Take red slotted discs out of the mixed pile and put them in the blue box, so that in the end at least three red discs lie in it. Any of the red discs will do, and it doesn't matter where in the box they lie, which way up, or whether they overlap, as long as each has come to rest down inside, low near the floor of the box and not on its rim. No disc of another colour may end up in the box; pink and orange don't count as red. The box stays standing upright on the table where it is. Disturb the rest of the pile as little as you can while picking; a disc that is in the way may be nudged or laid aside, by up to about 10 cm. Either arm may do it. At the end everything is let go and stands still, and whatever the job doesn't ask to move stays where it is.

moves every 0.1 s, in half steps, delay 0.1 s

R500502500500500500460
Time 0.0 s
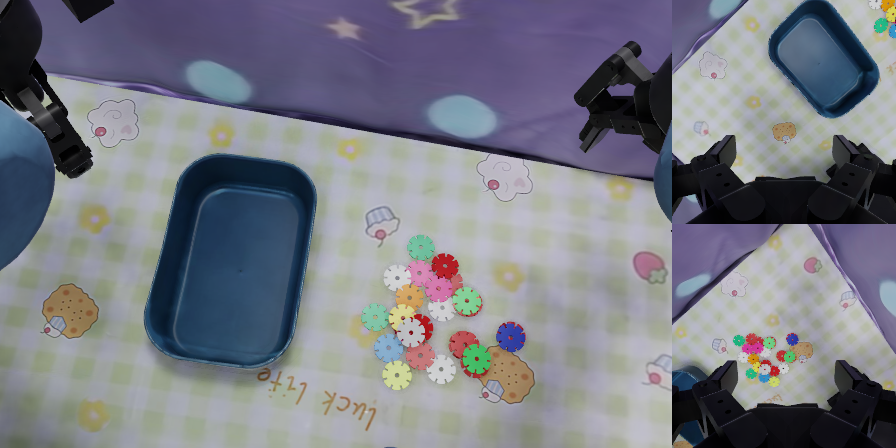C567 R559626308500600500564500423085 L443627322499600499563500423085

R499504501500500500460
R497506500500500500460
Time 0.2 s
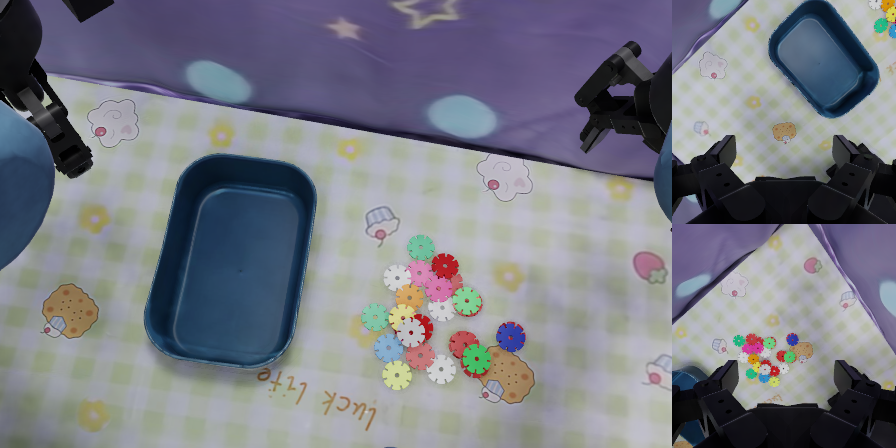C567 R559626308501600501564500423068 L443627322499600499563500423085

R497508500500500500469
R499508499499500501485
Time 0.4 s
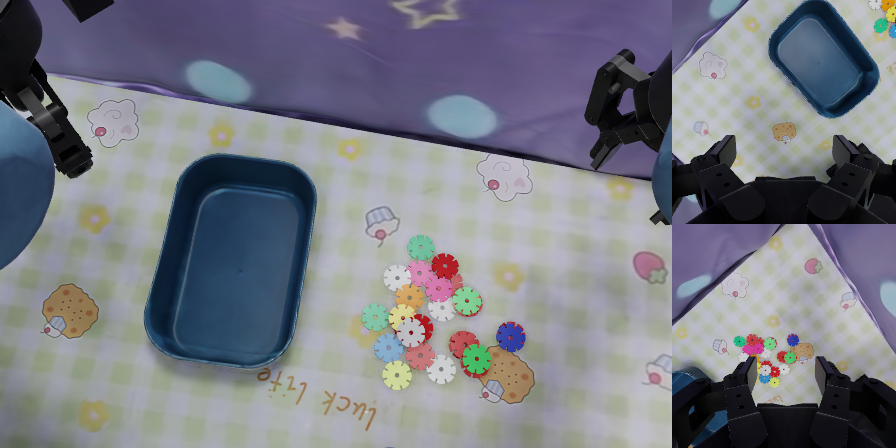C567 R559626308501600501564500423044 L443627322499600499563500423085

R499506499499500501493
R497504497
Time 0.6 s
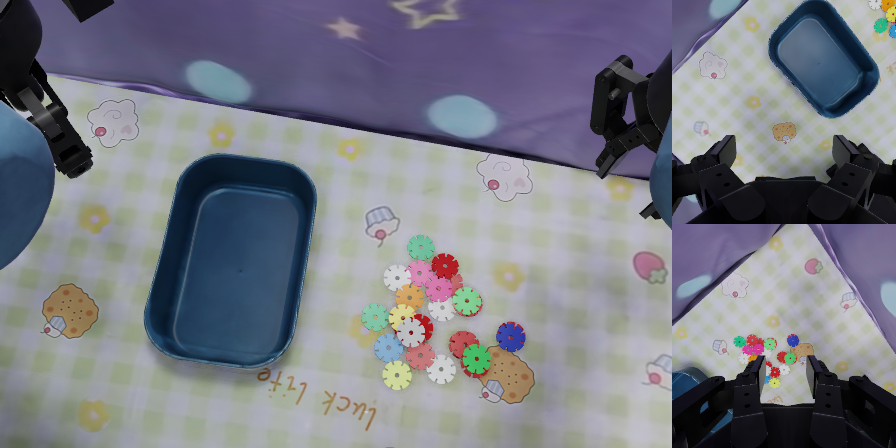C567 R559626309500600501564500423037 L443627322499600499563500423085

R497502497
R499504499
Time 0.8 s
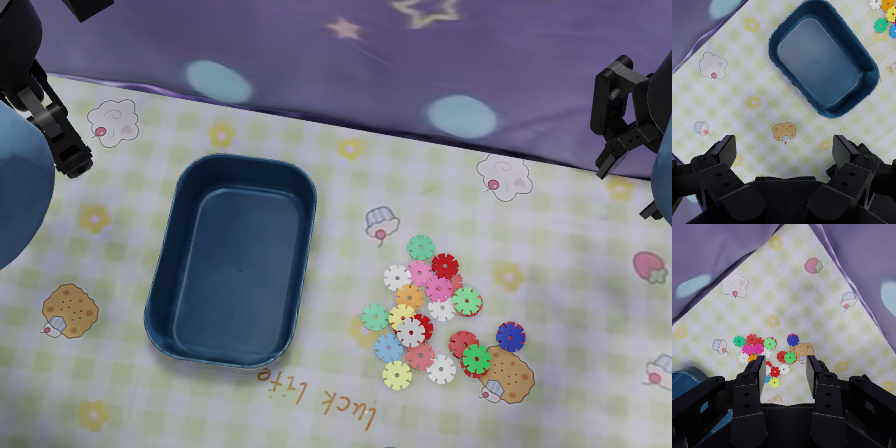C567 R559627308500600500564500423037 L443627322499600499563500423085

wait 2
R498508504500498500500
R498528515500490500500
R494558532500478500500
R489590548500466500500
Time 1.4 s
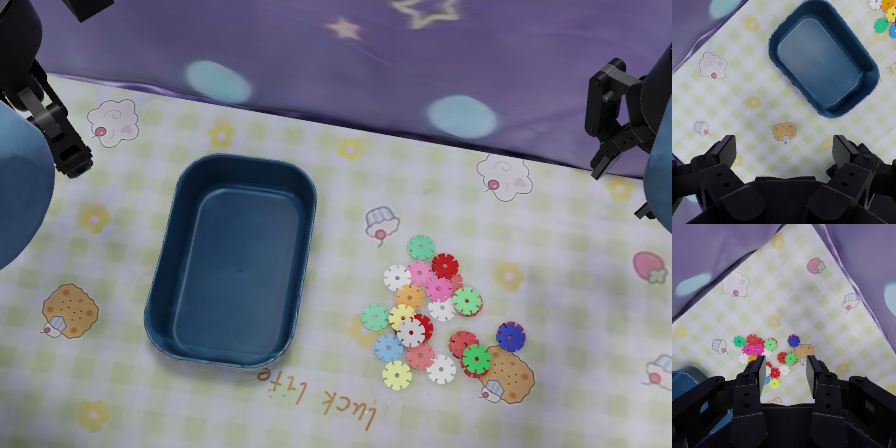C567 R558631311500600500568500427037 L443627322499600499563500423085

R481616554500456503500
R470636554500450503500
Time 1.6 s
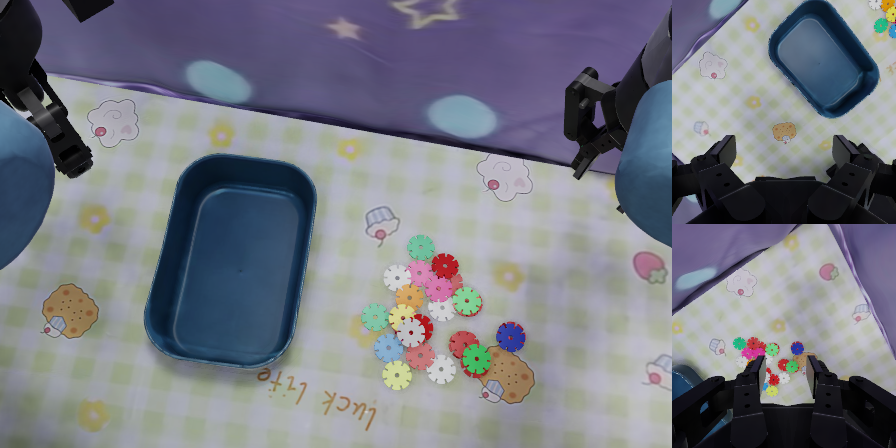C567 R557641316500600501577500436037 L443627322499600499563500423085

R459650547500444503500
R447656537501442501500
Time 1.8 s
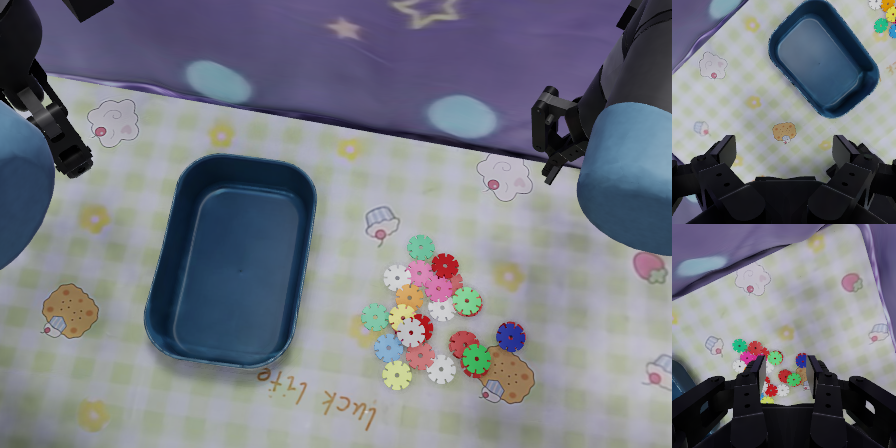C567 R554654320499600501587501450037 L443627322499600499563500423085

R441656521500440503500
R435650505500442503500
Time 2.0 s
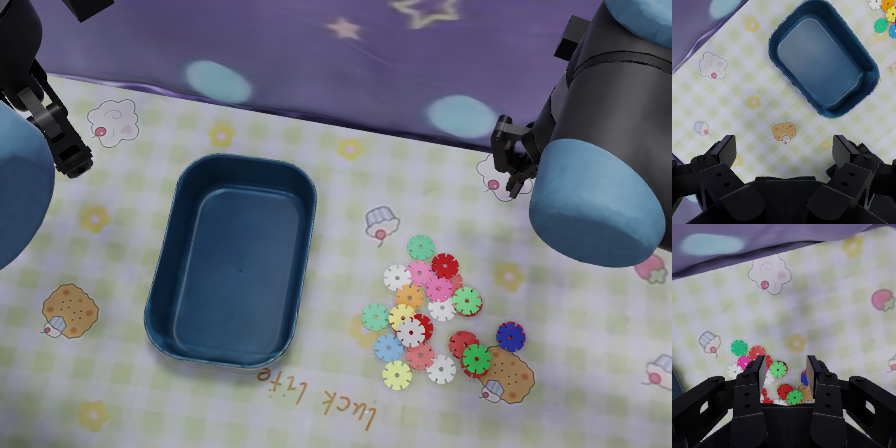C567 R549668323498600501594502467037 L443627322499600499563500423085

R434638492500446503500
R437618481501452501500
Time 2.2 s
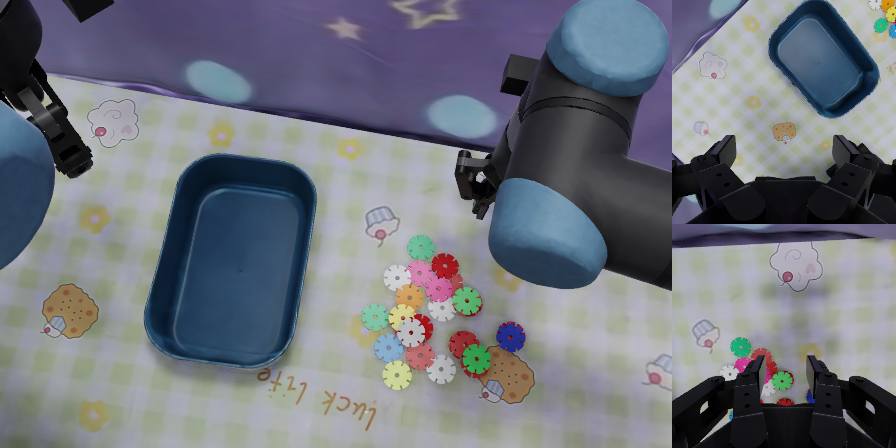C567 R543681323497600500599503484037 L443627322499600499563500423085

R446596476501458501500
R457572476500468500500
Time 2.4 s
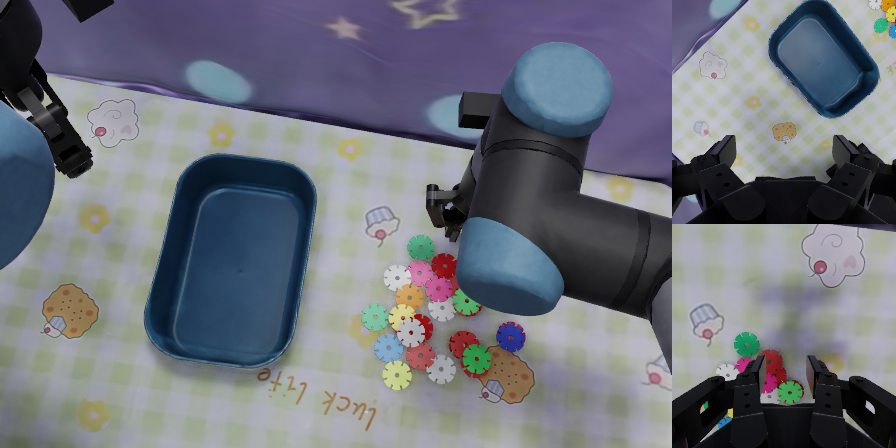C567 R537690321497600500600503498037 L443627322499600499563500423085

R474544483499480501500
R488520492500490500500
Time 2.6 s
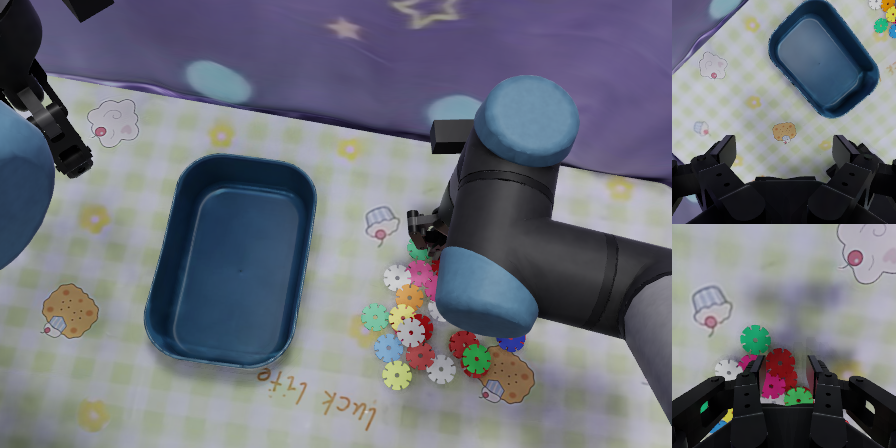C567 R534695319497600500600503506037 L443627322499600499563500423085

R497506497
hold
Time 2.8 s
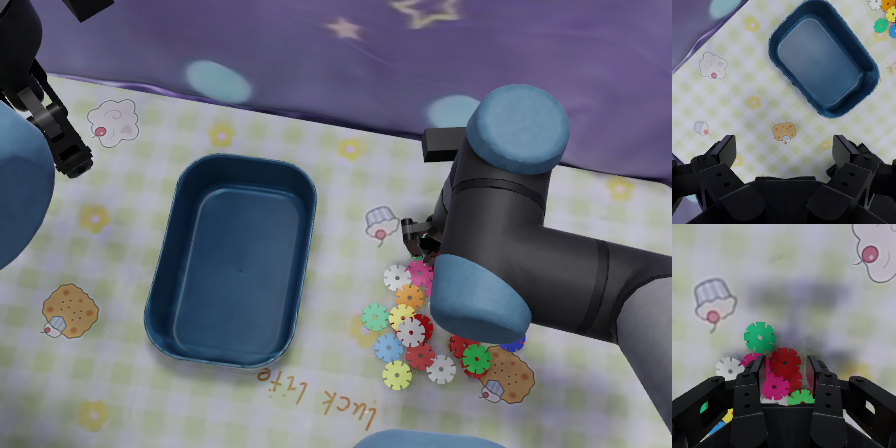C567 R534696319497600500600503507037 L443627322499600499563500423085

hold
hold
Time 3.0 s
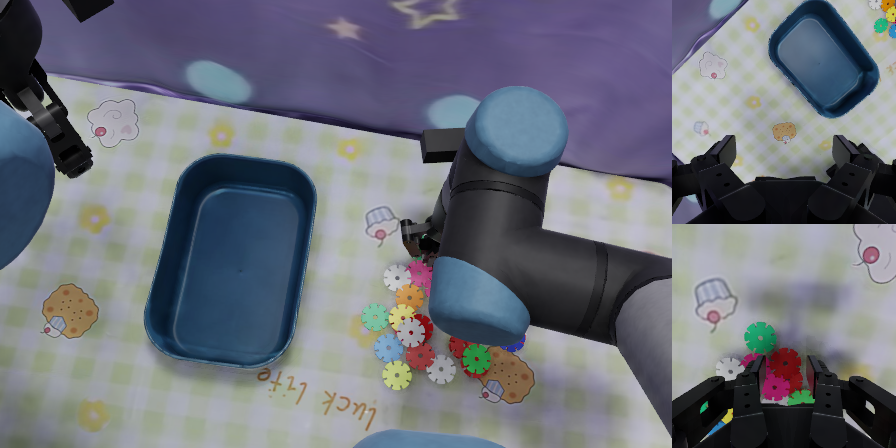C567 R534696319497600500600503507037 L443627322499600499563500423085

hold
R500504500
R500506500
R500506500
R500504500
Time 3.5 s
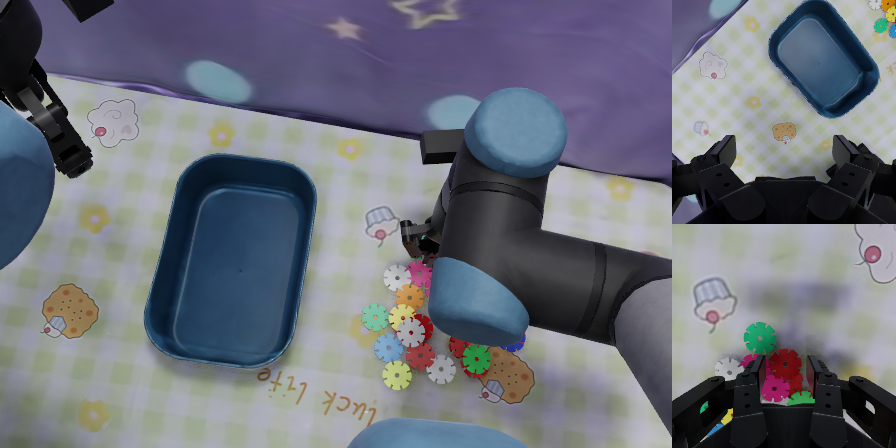C567 R534697319497600500600503507037 L443627322499600499563500423085

R499504501
R499506501
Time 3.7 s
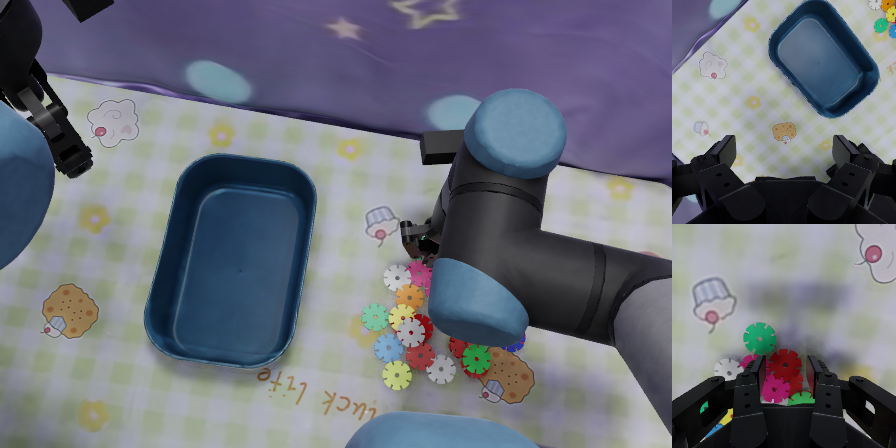C567 R534697319497600500600503507037 L443627322499600499563500423085

R499506501
R500506500
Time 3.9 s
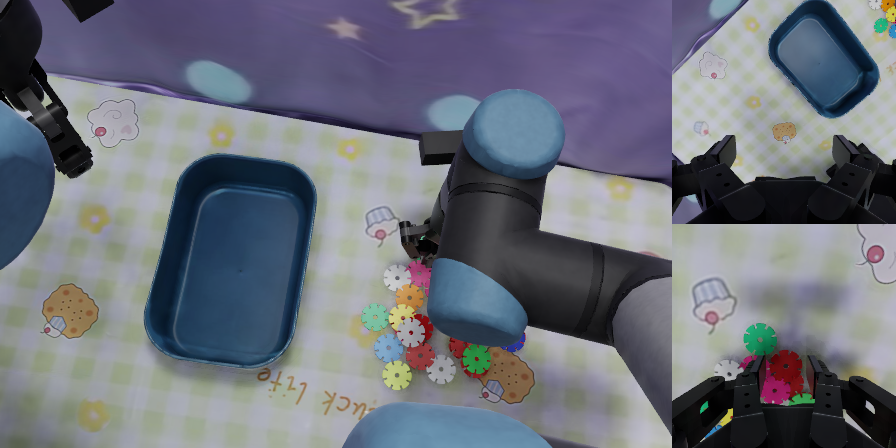C567 R534698319497600500600503508037 L443627322499600499563500423085

R500504500
R500506500
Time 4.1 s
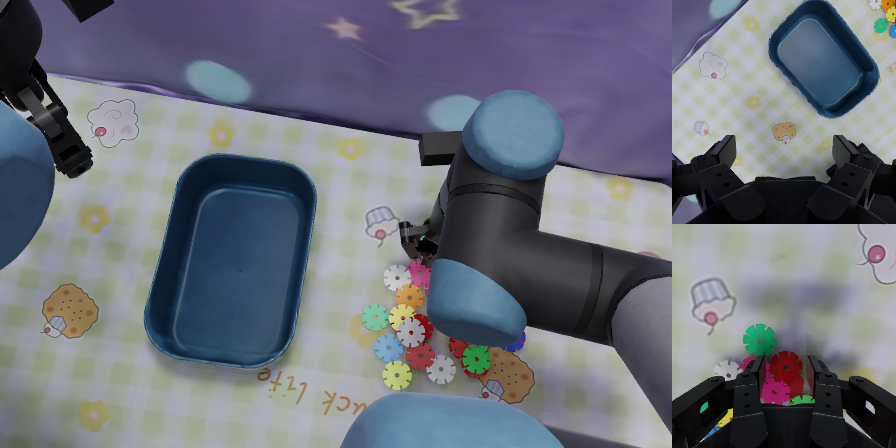C567 R534698319497600500600503508037 L443627322499600499563500423085

R500504500
R500504500
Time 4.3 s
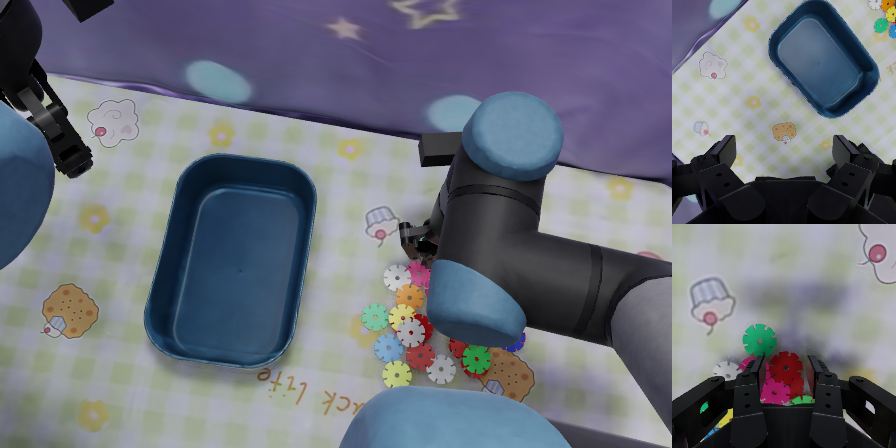C567 R534698319497600500600503508037 L443627322499600499563500423085

R500504500
R500504500
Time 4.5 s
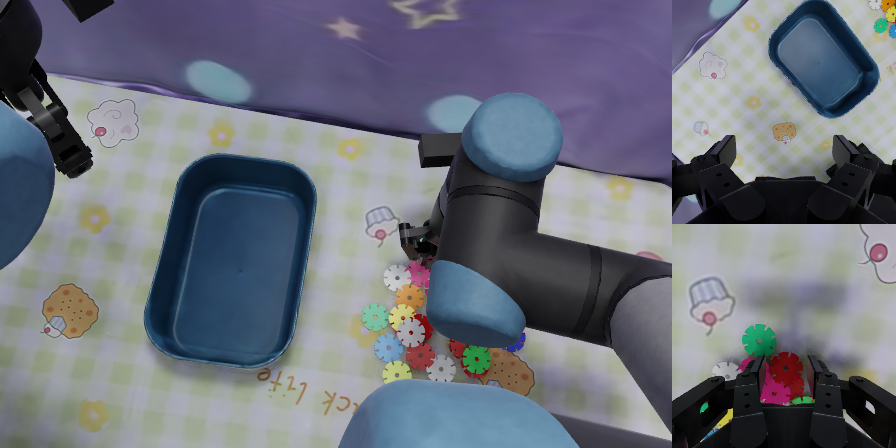C567 R534699319497600500600503508037 L443627322499600499563500423085

R500504500
R500504500
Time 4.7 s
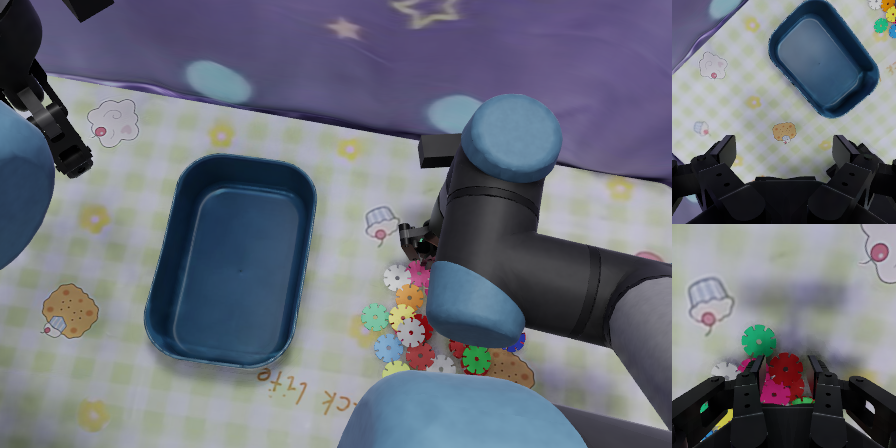C567 R534699319497600500600503508037 L443627322499600499563500423085

hold
hold
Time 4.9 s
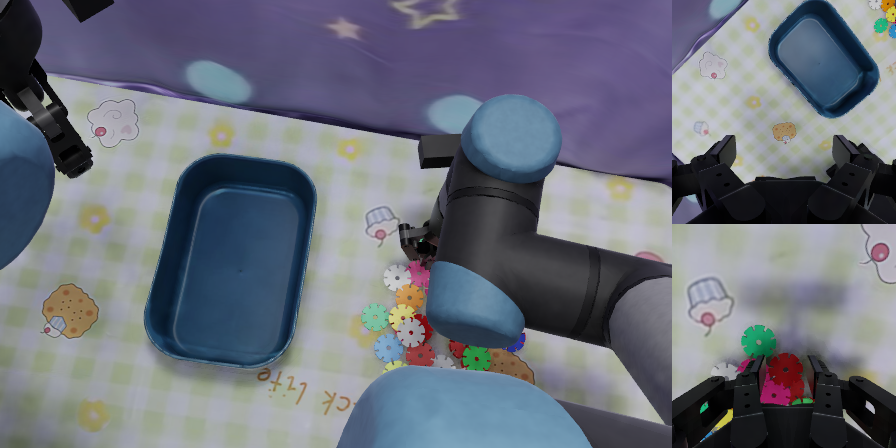C567 R534699319497600500600503508037 L443627322499600499563500423085

R500502500
hold
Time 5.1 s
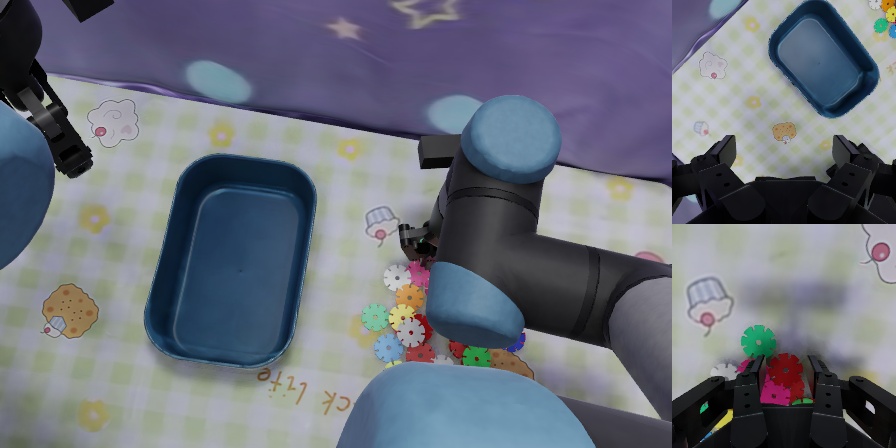C567 R534699319497600500600503508037 L443627322499600499563500423085

hold
hold
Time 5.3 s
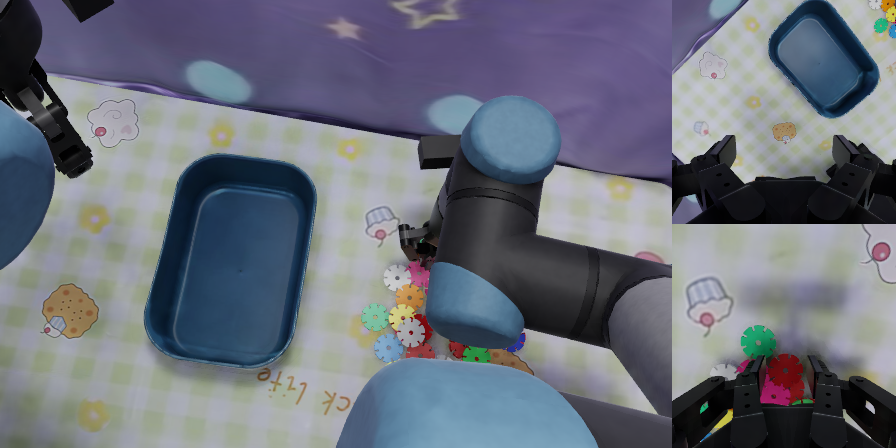C567 R534700319497600500600503508037 L443627322499600499563500423085

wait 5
R500500500500500500493
R500500500500500500493
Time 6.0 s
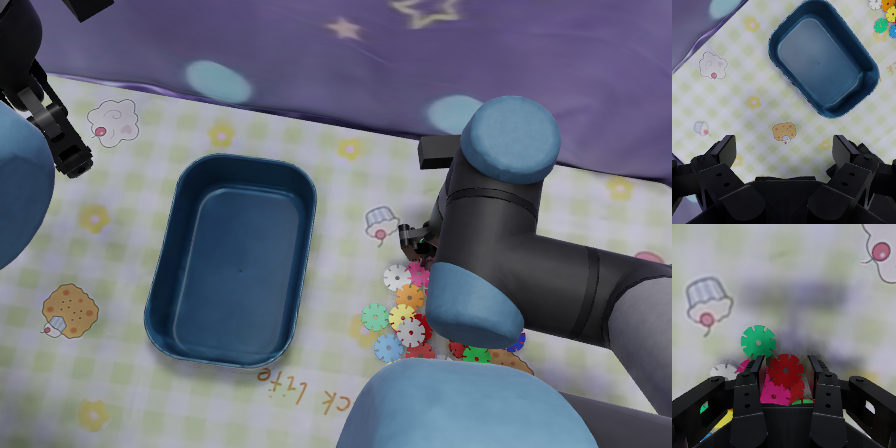C567 R534700319497600500600503508037 L443627322499600499563500423085

R500500500500500500493
hold
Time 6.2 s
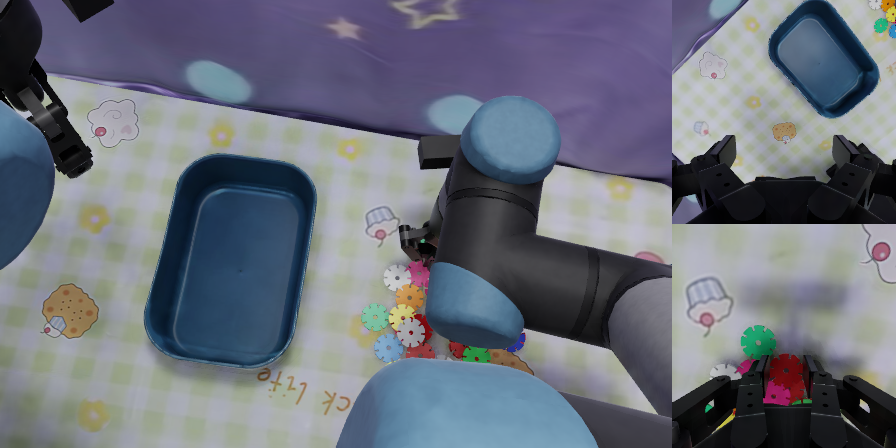C567 R534700319497600500600503508030 L443627322499600499563500423085

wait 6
R500496500
R500492500
R500486500
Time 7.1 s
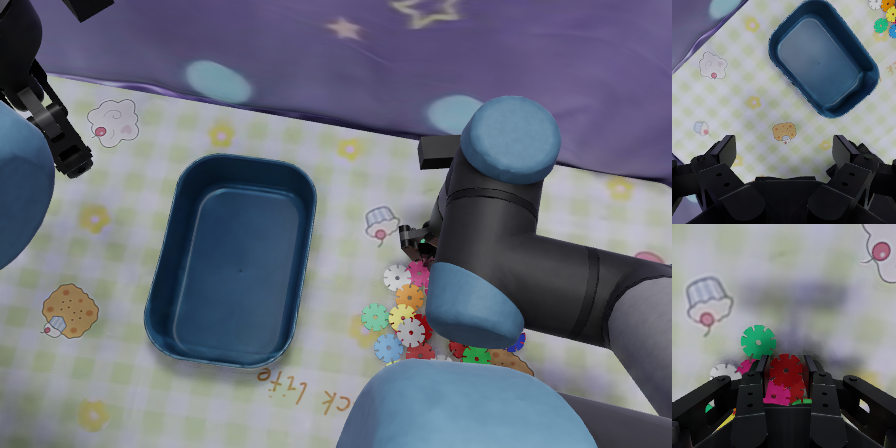C567 R534699319497600500600503508030 L443627322499600499563500423085

R501480501
R500470503
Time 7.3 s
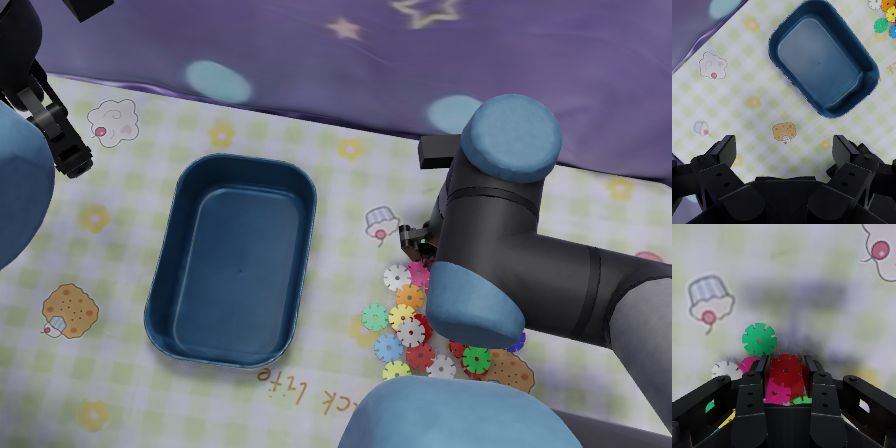C567 R534698318497600500600503508030 L443627322499600499563500423085

R501462504
R501470504
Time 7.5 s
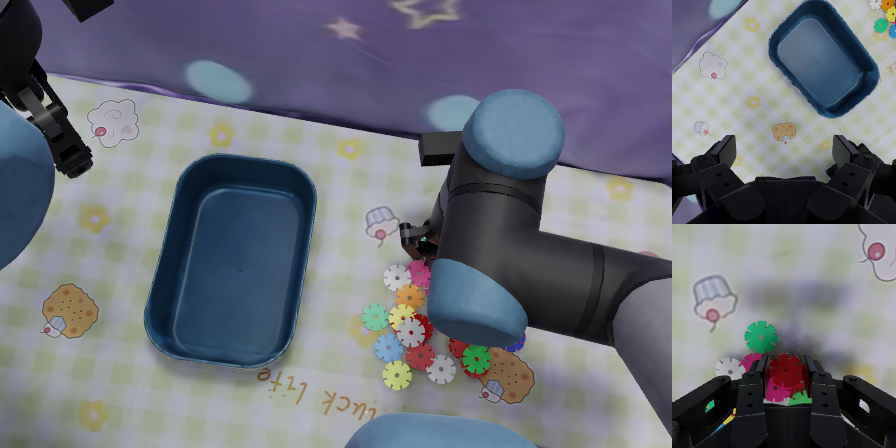C567 R534695318497600500600503508030 L443627322499600499563500423085

R501484504
R501496504
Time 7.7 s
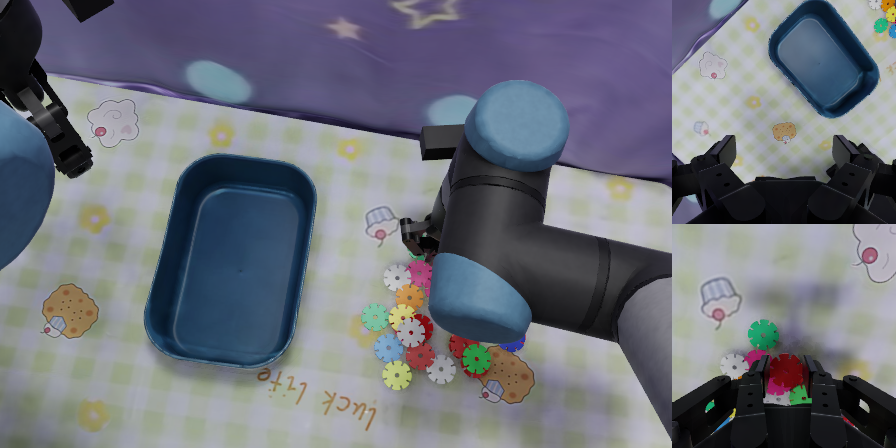C567 R534694318497600500600503508030 L443627322499600499563500423085

R501496504
R503496503
R503496503
R503498503
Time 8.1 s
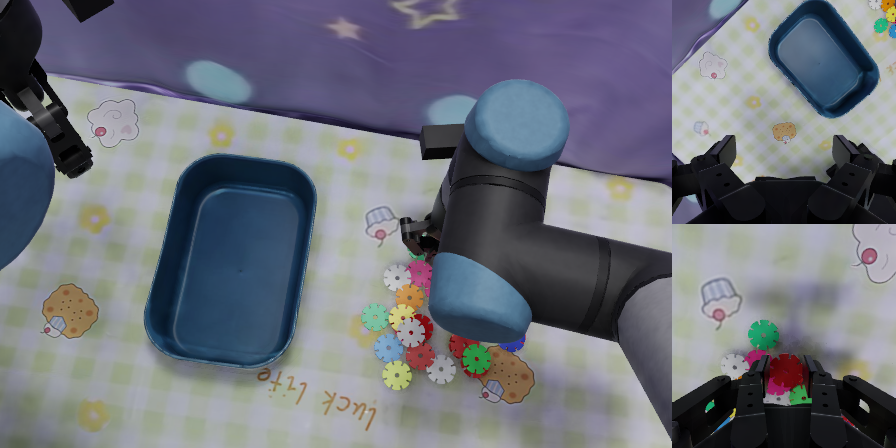C567 R534693319497600500600503508030 L443627322499600499563500423085

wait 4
R487494501
R450480501
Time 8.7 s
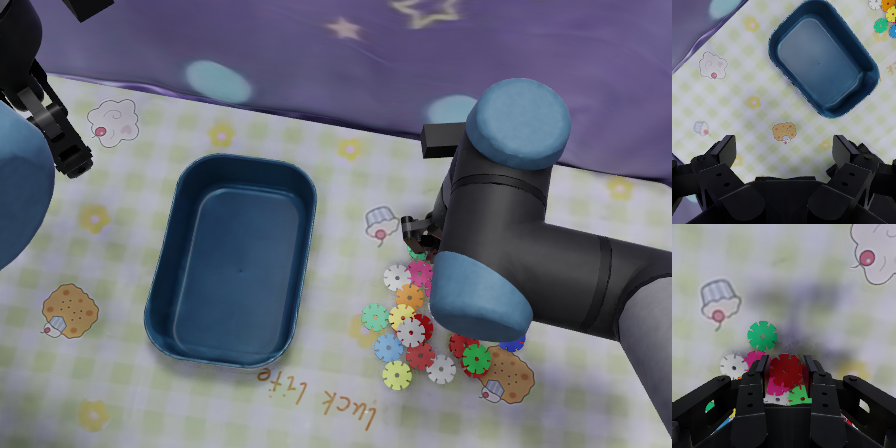C567 R534693319497600500600503508030 L443627322499600499563500423085

R401462500499500499500
R356444492
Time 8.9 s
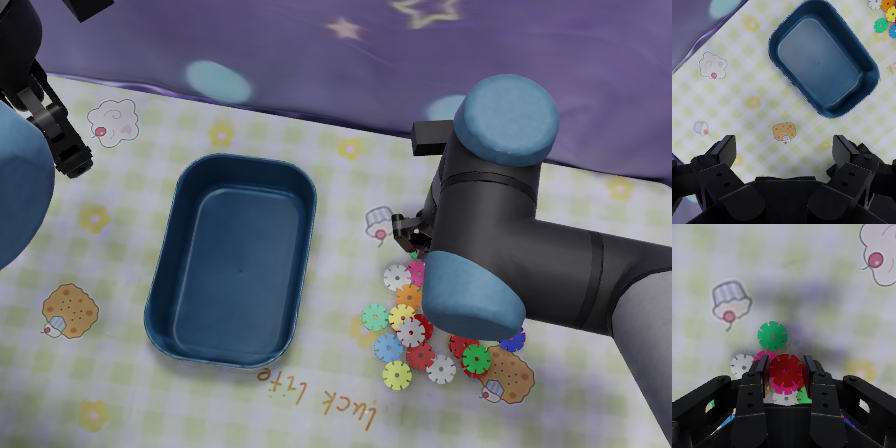C567 R526690319497600500600503508030 L443627322499600499563500423085

R329432476499500496500
R321426456
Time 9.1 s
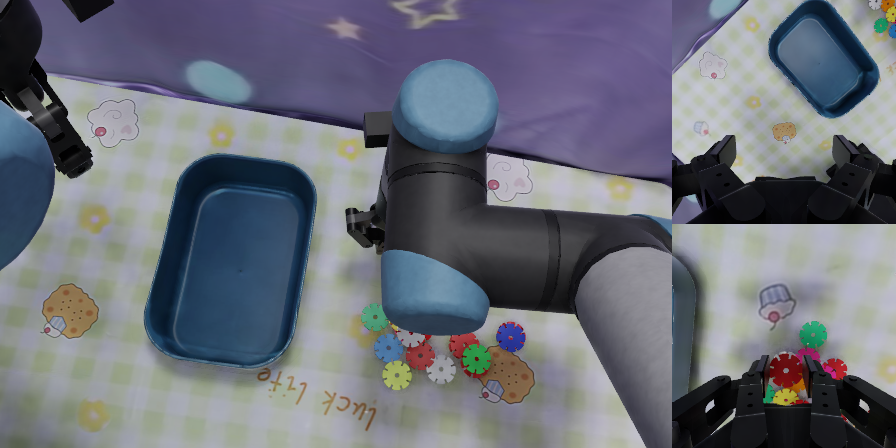C567 R511685317498600499600502508030 L443627322499600499563500423085

R335428441502500496500
R365440438
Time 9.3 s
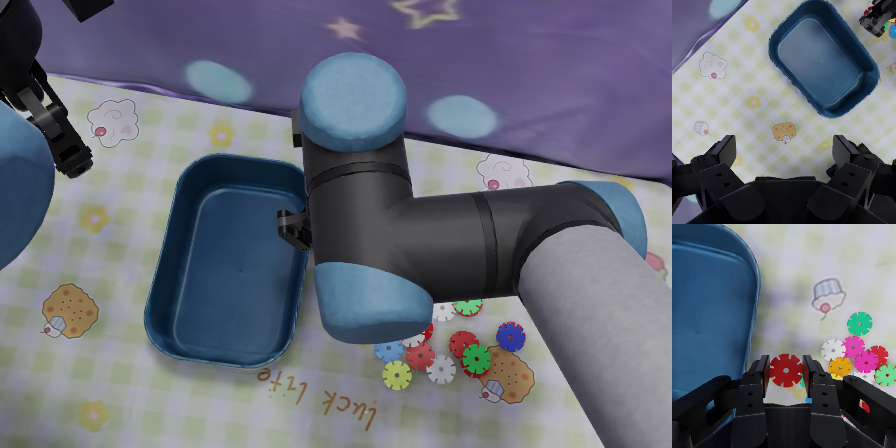C567 R496678313499600499600501508030 L443627322499600499563500423085

R412460455
R460482476
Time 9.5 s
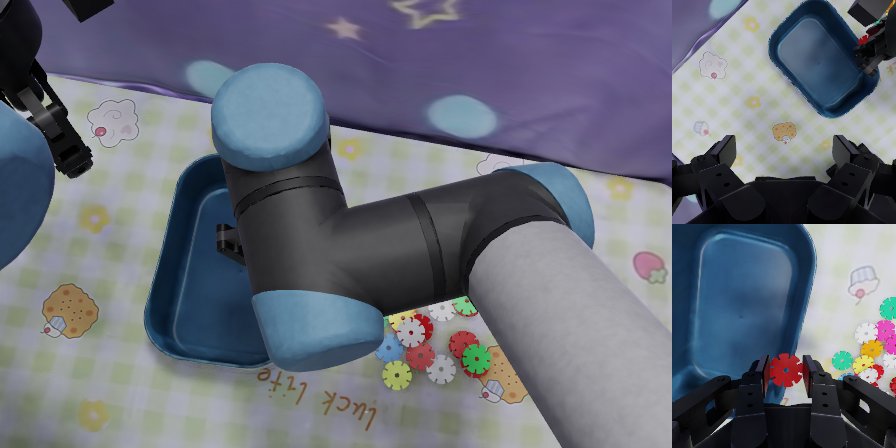C567 R486674308500600500600500508030 L443627322499600499563500423085

R491494492
hold
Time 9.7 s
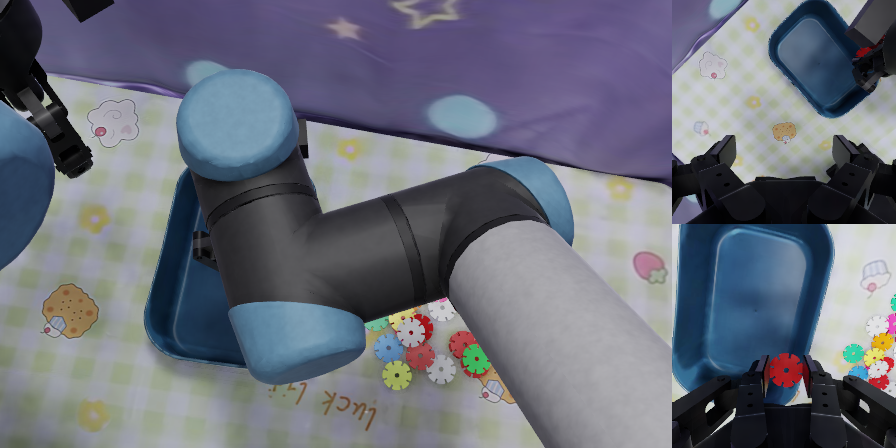C567 R485673307500600500600500508030 L443627322499600499563500423085

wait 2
R493514501
R479550500
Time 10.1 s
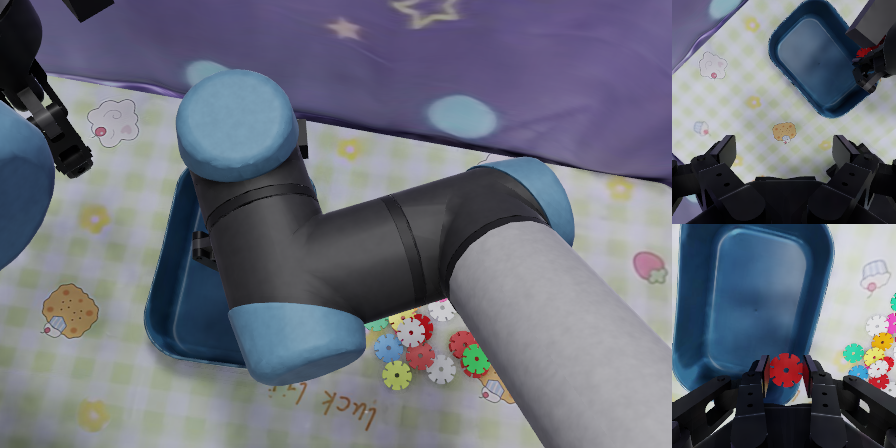C567 R484673307500600500600500508030 L443627322499600499563500423085

R463596498
R455624486
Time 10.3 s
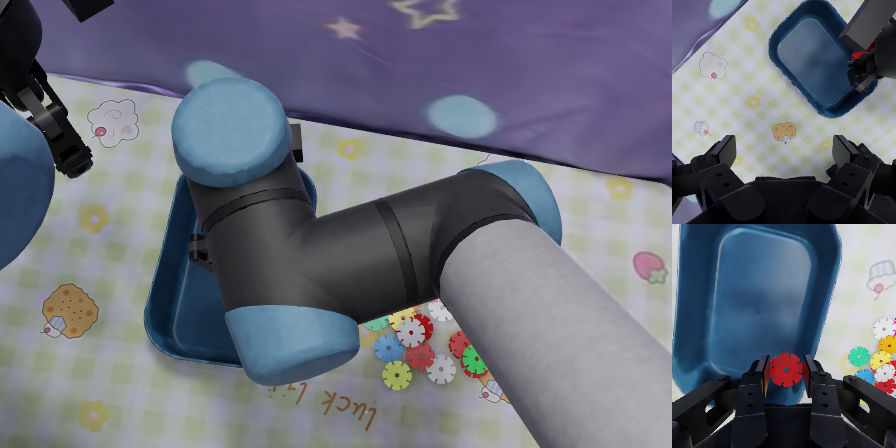C567 R481680307499600500600501508030 L443627322499600499563500423085

R460622479
R473588479
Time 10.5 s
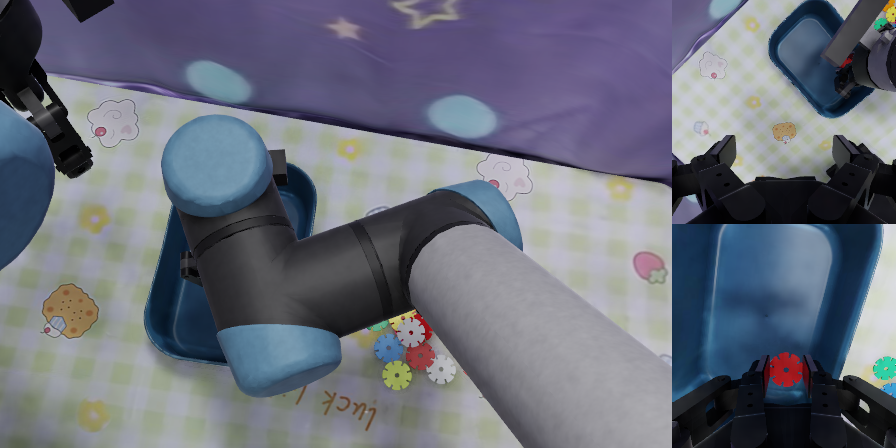C567 R477692306499600501600501508030 L443627322499600499563500423085

R487544488
R498514494
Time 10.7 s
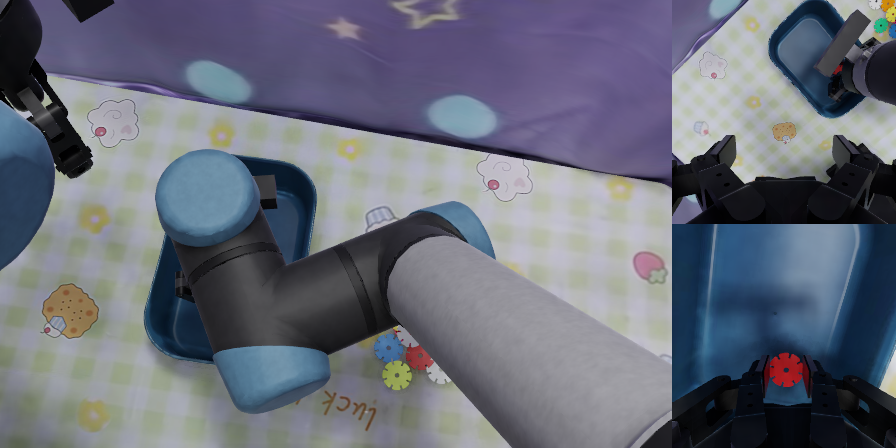C567 R476697305499600500600501508030 L443627322499600499563500423085

R500504497
R501504499
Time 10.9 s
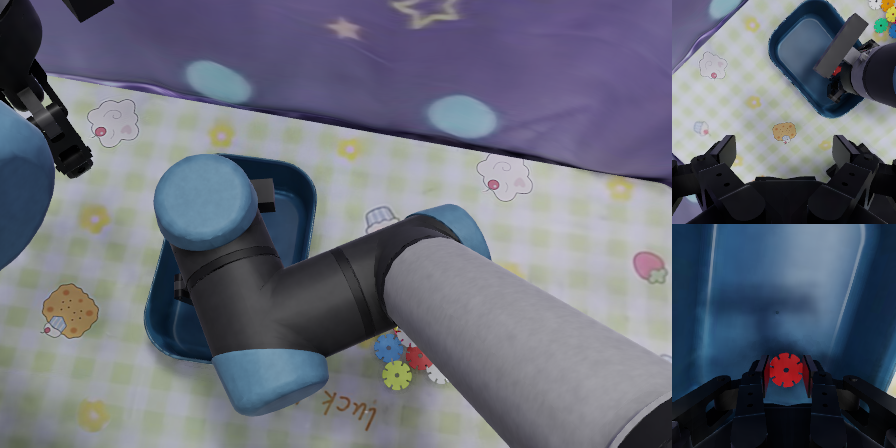C567 R476697304500600500600500508030 L443627322499600499563500423085

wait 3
R500500500499500499507
R500500500500500500507
R500500500500500500507
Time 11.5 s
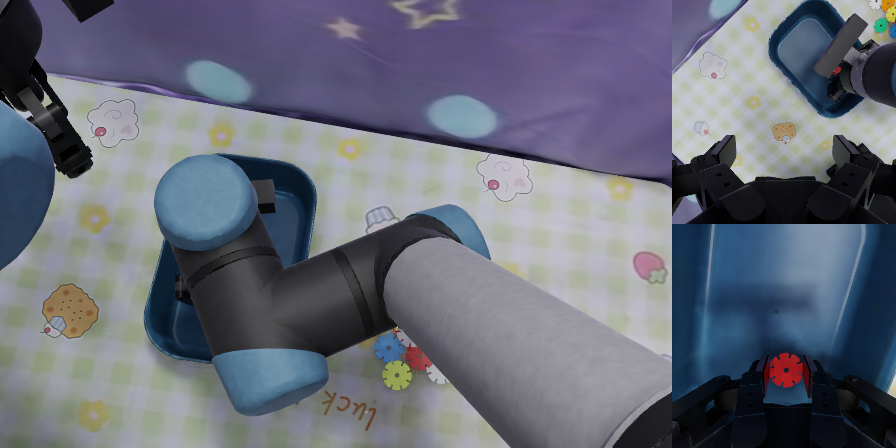C567 R476697304500600500600500508037 L443627322499600499563500423085

hold
hold
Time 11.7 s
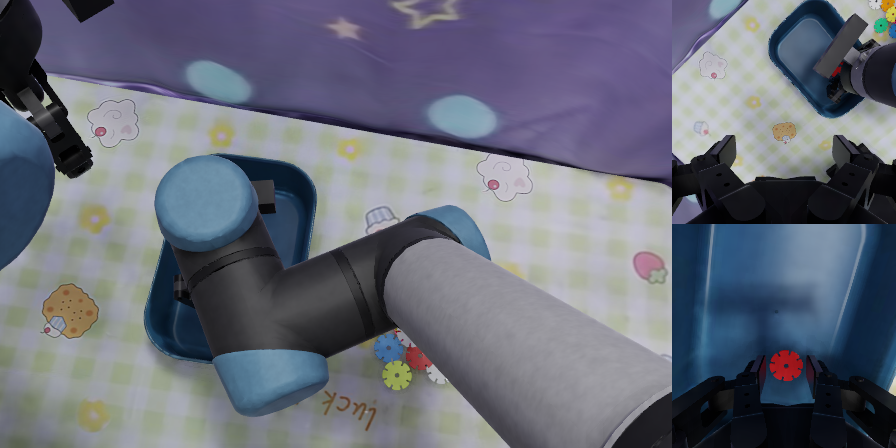C567 R476697304500600500600500508037 L443627322499600499563500423085

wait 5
R511462498
R524424497
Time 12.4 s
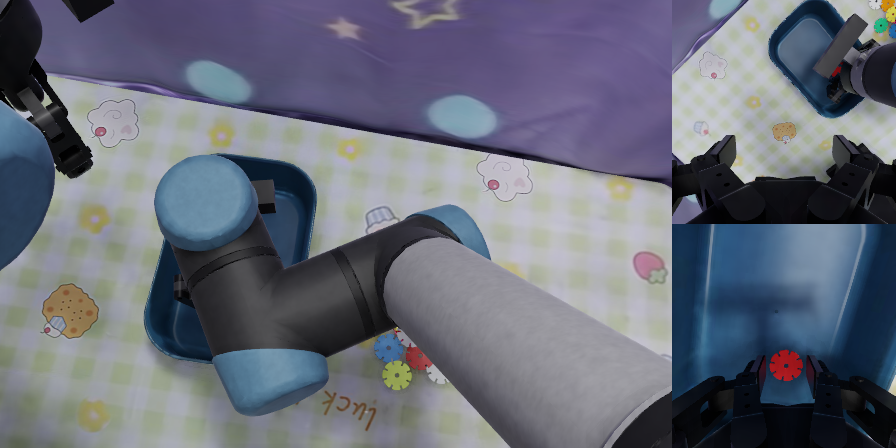C567 R476696304500600500600500508037 L443627322499600499563500423085

R533396498
R533396498
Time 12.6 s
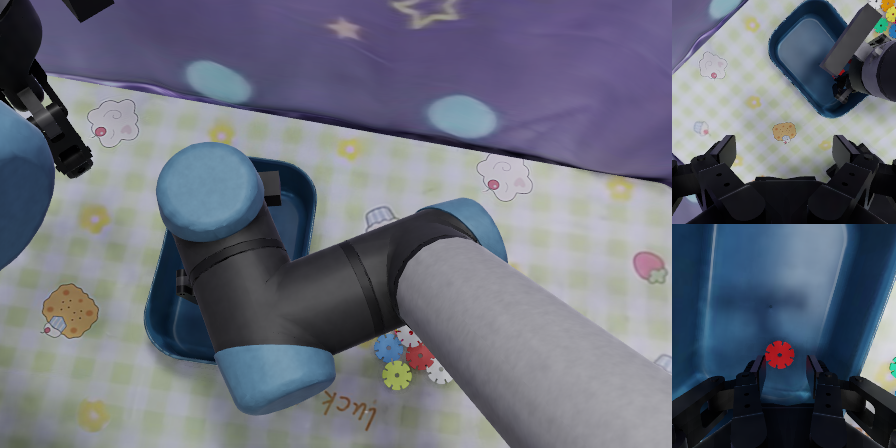C567 R479687304500600500600500508037 L443627322499600499563500423085

R533396498
R533394498
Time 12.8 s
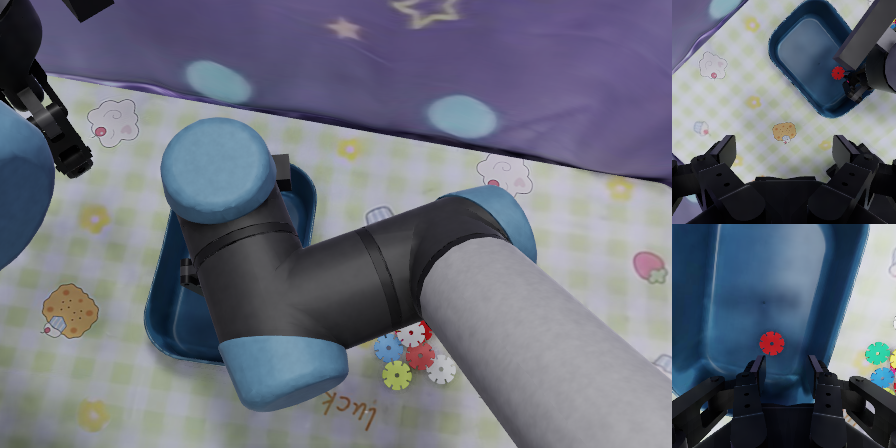C567 R482678303500600500600500508037 L443627322499600499563500423085

R521432500
R510470502
